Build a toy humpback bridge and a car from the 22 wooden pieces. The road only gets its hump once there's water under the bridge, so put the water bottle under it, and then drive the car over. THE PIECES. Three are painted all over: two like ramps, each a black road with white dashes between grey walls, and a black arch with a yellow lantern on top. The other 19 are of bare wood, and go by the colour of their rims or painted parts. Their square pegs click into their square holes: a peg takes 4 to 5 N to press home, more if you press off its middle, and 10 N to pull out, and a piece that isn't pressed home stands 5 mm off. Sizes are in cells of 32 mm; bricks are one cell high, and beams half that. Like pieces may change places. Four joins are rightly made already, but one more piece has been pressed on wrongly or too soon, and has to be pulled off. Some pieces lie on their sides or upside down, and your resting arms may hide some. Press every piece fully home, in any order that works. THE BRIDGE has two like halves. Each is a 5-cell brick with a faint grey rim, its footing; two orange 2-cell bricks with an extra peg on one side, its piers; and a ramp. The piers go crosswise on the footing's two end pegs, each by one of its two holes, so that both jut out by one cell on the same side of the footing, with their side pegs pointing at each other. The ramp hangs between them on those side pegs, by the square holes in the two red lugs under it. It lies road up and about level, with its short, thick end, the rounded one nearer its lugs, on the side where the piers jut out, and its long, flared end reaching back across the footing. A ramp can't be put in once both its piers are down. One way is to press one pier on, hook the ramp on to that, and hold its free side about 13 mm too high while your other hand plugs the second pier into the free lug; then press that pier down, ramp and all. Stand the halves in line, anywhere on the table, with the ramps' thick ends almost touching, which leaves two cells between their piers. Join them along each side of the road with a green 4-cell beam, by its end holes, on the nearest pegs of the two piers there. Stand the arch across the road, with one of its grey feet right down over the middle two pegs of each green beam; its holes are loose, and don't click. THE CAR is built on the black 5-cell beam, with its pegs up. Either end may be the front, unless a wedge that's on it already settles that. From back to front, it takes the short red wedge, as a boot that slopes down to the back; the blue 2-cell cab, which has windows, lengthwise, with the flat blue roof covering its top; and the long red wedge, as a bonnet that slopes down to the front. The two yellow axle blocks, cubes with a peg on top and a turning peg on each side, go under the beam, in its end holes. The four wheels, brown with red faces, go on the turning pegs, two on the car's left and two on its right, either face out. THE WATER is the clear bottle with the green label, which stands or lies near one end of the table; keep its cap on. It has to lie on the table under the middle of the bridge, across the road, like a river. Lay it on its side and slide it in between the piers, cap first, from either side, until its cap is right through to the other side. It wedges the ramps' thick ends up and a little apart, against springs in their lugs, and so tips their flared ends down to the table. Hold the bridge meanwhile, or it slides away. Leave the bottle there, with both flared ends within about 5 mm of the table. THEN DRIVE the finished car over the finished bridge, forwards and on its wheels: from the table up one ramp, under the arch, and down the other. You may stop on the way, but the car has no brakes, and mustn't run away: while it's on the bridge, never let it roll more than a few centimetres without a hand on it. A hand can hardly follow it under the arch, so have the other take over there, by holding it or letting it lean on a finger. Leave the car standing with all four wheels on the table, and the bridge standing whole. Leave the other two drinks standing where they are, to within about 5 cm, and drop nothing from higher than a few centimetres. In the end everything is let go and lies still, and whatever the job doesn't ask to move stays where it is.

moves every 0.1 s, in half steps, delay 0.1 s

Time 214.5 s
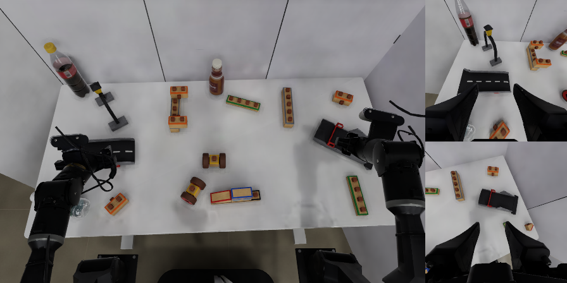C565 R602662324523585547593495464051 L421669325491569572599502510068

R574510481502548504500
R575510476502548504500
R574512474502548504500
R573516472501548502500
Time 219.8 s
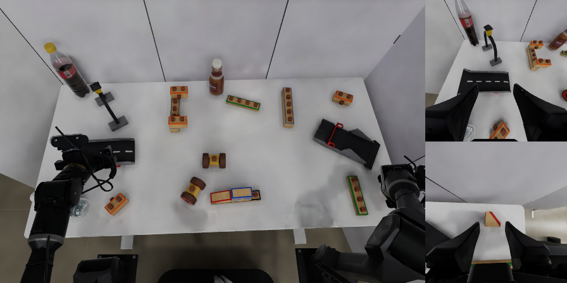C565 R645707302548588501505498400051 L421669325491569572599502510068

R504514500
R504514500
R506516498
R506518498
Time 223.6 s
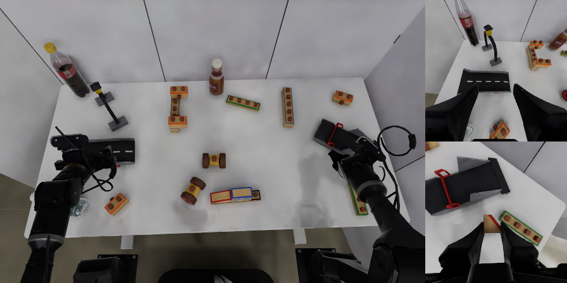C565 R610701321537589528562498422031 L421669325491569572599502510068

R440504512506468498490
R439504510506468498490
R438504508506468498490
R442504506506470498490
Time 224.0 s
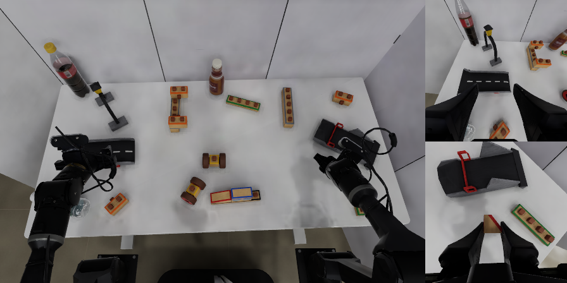C565 R599703322532589534575499434031 L421669325491569572599502510068

R450504503506474498490
R458502502506478498490
R464502502504480498490
R473500502504484498490
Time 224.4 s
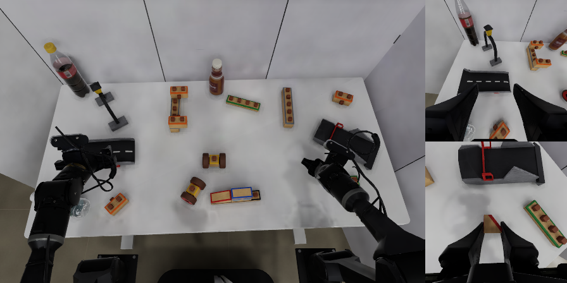C565 R592705322527588538583499444031 L421669325491569572599502510068

R484504502504490498490
R492508501504492498490
R496512502504494498490
R496514502
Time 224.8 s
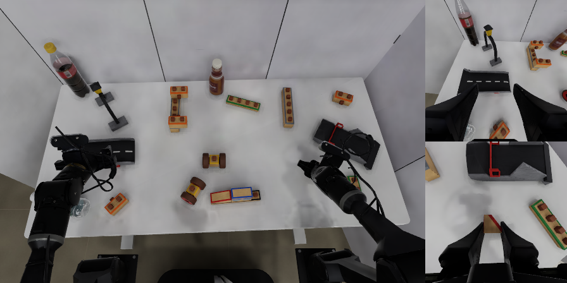C565 R589707322525588540585500448031 L421669325491569572599502510068

R497516503
R497514503
R499508503
R498502501
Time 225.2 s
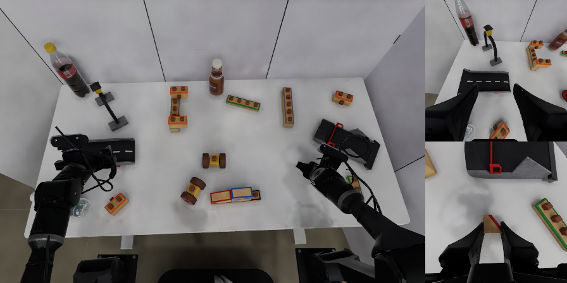C565 R589709322525588540586500448031 L421669325491569572599502510068

hold
hold
R497504503
R497508503
R497512503
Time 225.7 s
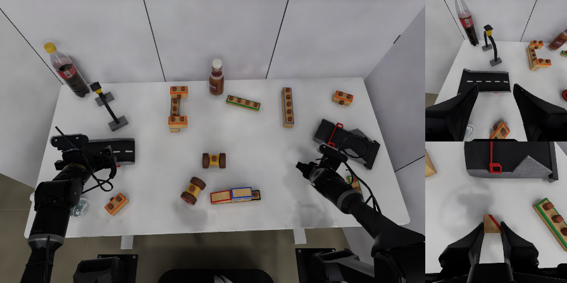C565 R589710322525588541586500448031 L421669325491569572599502510068

R497512503
R497508503
R496504502
R496504500499498498517
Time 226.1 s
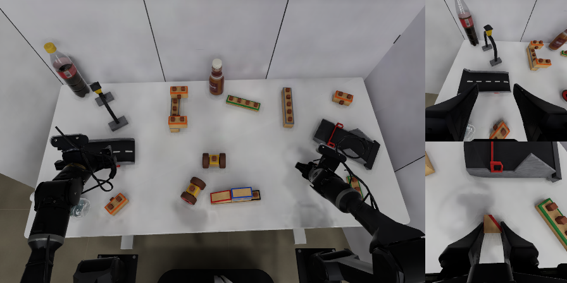C565 R589711323525587541586500448031 L421669325491569572599502510068

R497504499499498498517
R497504499499498498512
hold
hold
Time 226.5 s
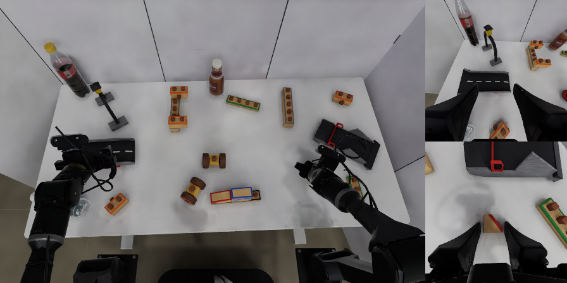C565 R589711323525588541586500448047 L421669325491569572599502510068

hold
hold
hold
hold
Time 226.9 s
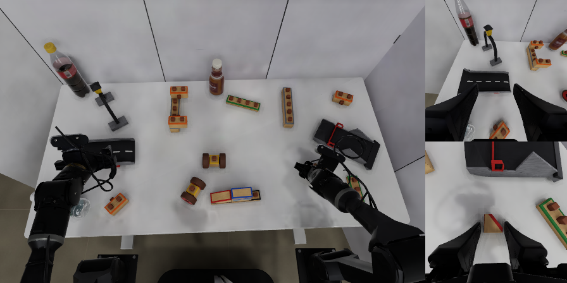C565 R589712323525587541586499449047 L421669325491569572599502510068

hold
R497474493
R491448484
R497434477499508503500
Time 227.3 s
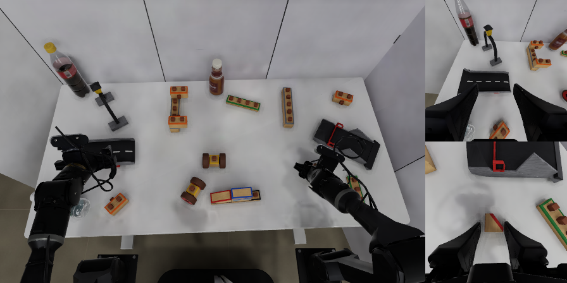C565 R588710322525587542587499450047 L421669325491569572599502510068

R504430479496518506500
R513444479494528511500
R517458478492536516500
R517470478489540522500
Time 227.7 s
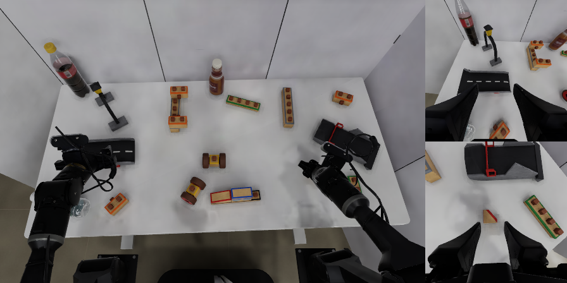C565 R589702318527589536581500442047 L421669325491569572599502510068

R515474479488542524500
R510480481488540524500
R506486483489540526500
R505494485489540526500
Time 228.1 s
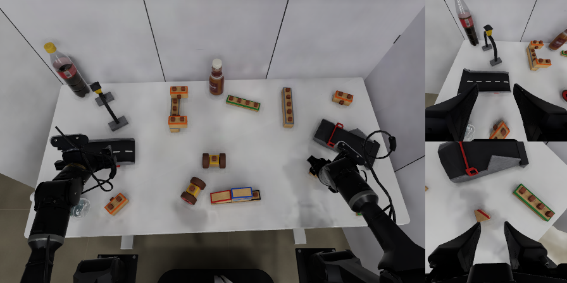C565 R591699315523594524566504425047 L421669325491569572599502510068

R501500487490542528500
R498502490490542528505
R497502493492542527505
R496500495492542529500
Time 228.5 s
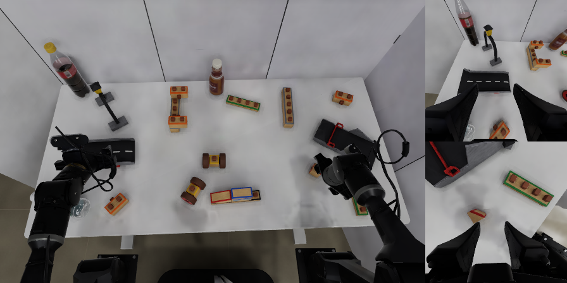C565 R592700312514598514547506412050 L421669325491569572599502510068

R495498498492542529500
R494496500495542530500
R490494502495542530500
R491492506496542532500
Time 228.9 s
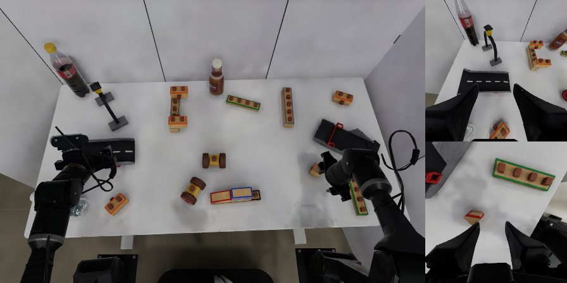C565 R591701311503600508525507403051 L421669325491569572599502510068

R490490508496542532500
R490488513496542532500
R489486515498540531500
R490484519498540533500
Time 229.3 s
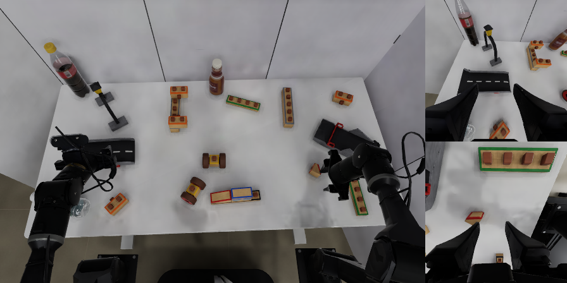C565 R590700311489599505502505400051 L421669325491569572599502510068

R493482520500540532500
R493484525501540534500
R494488528504538535500
R496492532505536535500
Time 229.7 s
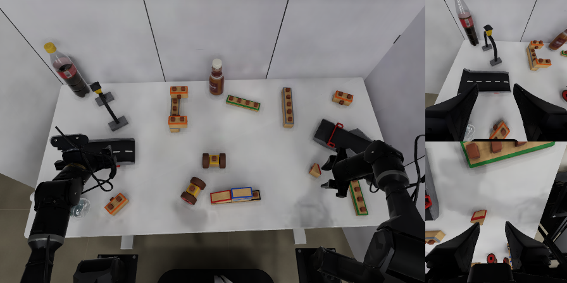C565 R589699314474596508479502402051 L421669325491569572599502510068

R498496533506532530500
R499494530507524523500
R503494529508520519500
R505494528509520518500
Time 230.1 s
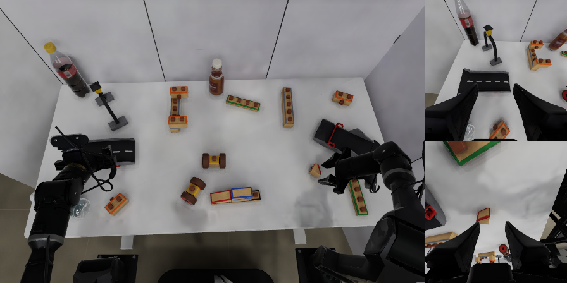C565 R589700317462592514463498407051 L421669325491569572599502510068

R508494529509520516500
R509494527508518514500
R508496525508518514500
R506494521508512510500
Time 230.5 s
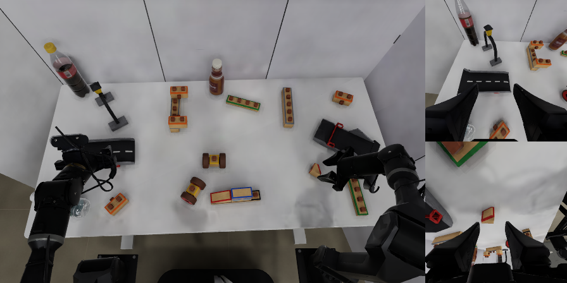C565 R590700320457588519454497411051 L421669325491569572599502510068

R504494516507508506500
R502494510505504502500
R501494508
R501494508
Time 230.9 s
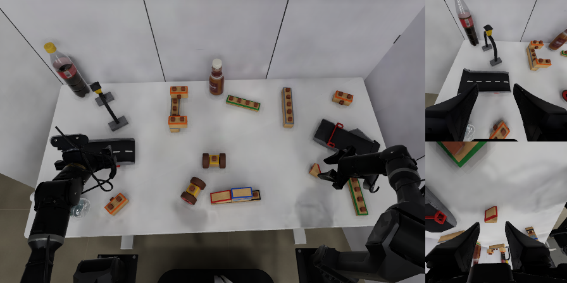C565 R590700322456587522451497413051 L421669325491569572599502510068

R501494508
R500494506
R500494506
R500494506
R500494506
R500494506
R500494506
R502496506
R502496504
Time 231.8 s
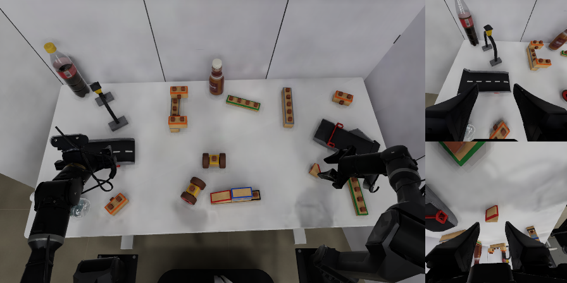C565 R590700322455586523450497413051 L421669325491569572599502510068

R502496504
R501498502
hold
R501498502
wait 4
R497514503502502499500
R491528506501504497500
R490530506
R487532505
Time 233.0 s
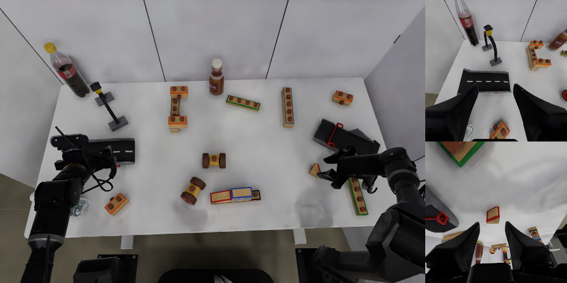C565 R590702323457586525448499415051 L421669325491569572599502510068

R486530503
R488528503
R490520502
R490518502
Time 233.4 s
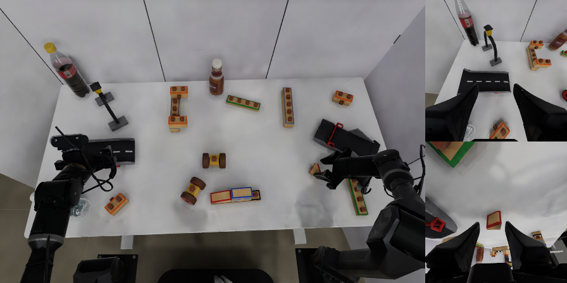C565 R589706324458587526447500415051 L421669325491569572599502510068

R489518500
R487520501
R487522501
R489518500
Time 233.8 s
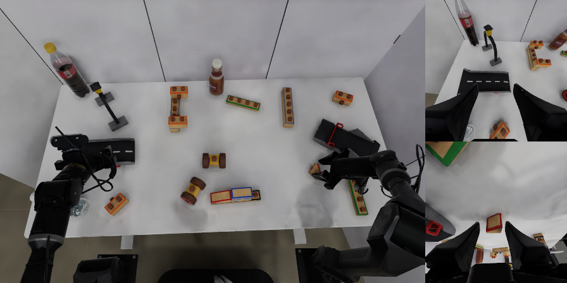C565 R588708324458587526447500415051 L421669325491569572599502510068

R491512499
R493508499
R493506499
R493506499
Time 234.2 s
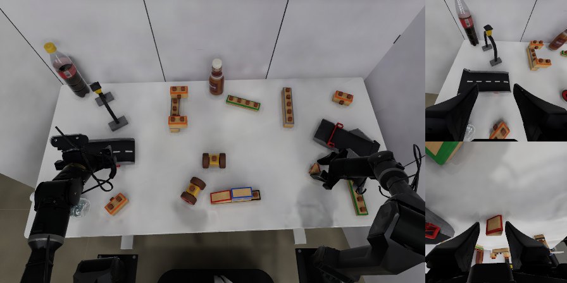C565 R588710325458587526447500415051 L421669325491569572599502510068

R492506497
R492506497
R492506497
R494504496
R495504498
R495504498
R495504498
R495504498
R495504498
R495504498
R497502499
hold
R500500500500500500468
R500500500500500500468
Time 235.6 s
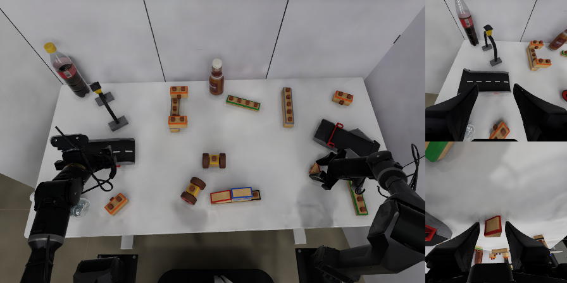C565 R587710324457587525448499415045 L421669325491569572599502510068

R500500500500500500481
R500500500500500500489
R500500500500500500489
R500500500500500500489
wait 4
R500472500
R499444498
R500406500505502496490
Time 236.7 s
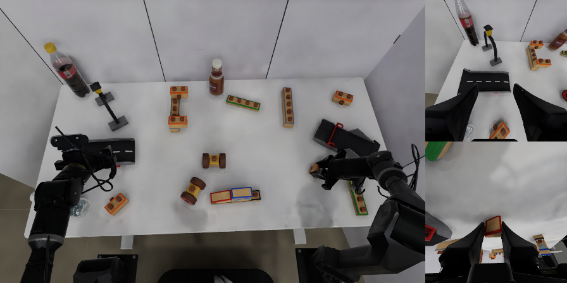C565 R587709324457586525448499415031 L421669325491569572599502510068

R504380500509502490490
R515404490512494478490
R525438477512488467490
R533478469512480461490
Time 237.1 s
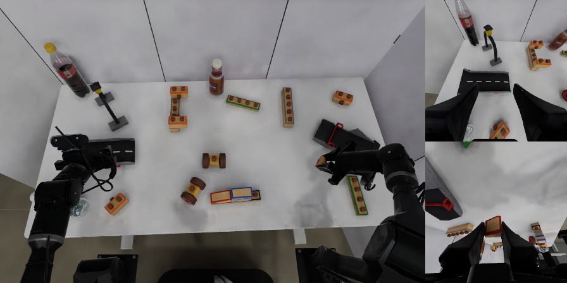C565 R588694324462587530448507415031 L421669325491569572599502510068

R537500470510476457490
R537514470510472457490
R539514473512472456490
R540512475512470456490
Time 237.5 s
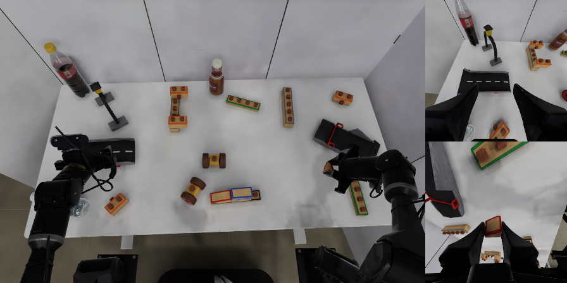C565 R592695319476592531462520410031 L421669325491569572599502510068

R538510478512470456490
R539508480510470457490
R538504482510468457490
R538502482510468457490
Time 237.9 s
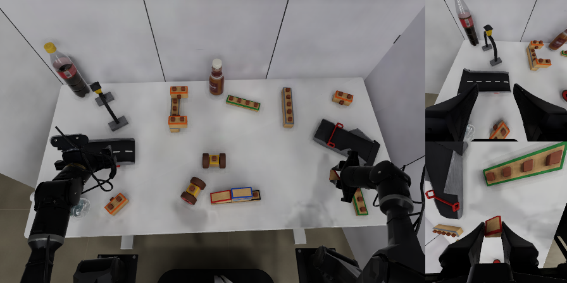C565 R597698315491594533483531407031 L421669325491569572599502510068

R536500483510466455490
R534500484508466456490
R533498486509466458490
R532496489509466458490
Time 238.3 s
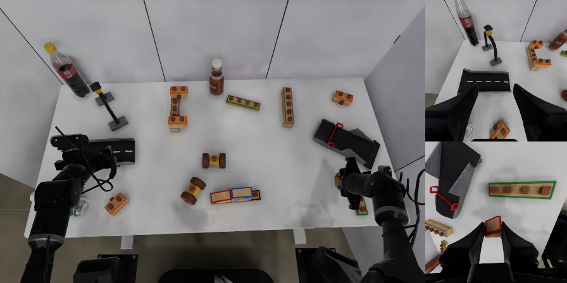C565 R602699311504593536507536407031 L421669325491569572599502510068

R529494491509466458490
R527492491509466458490
R526490494509464458490
R524488497509464458490
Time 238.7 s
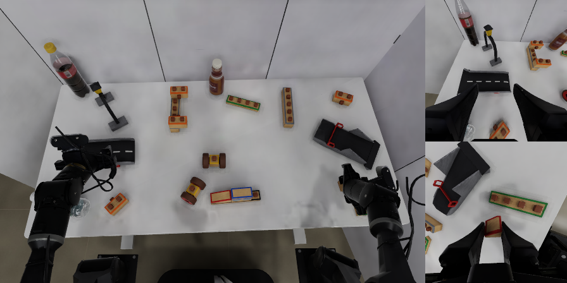C565 R606701309515590541531535412031 L421669325491569572599502510068

R525486498507464458490
R531478513508468456490
R537472526512470454490
R539462542516472455490
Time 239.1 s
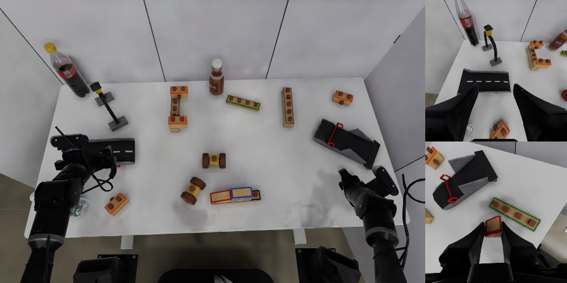C565 R609700308525585547553528420031 L421669325491569572599502510068

R538456551519472456490
R531458554516472459490
R524464553513470462490
R520480539500470463490
